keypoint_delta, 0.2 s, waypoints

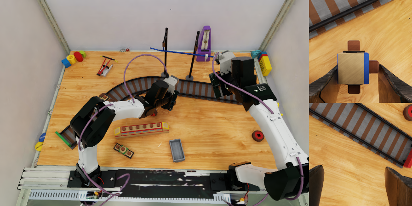R 266 705 505, -10 63 77, 93 -22 30, 71. L 62 885 544, 55 56 62, 79 -10 -61, 42. Camera 953, -2 86 51, 100 2 0

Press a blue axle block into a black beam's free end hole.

R486499476470484497479498509 L472458503529459479568453482
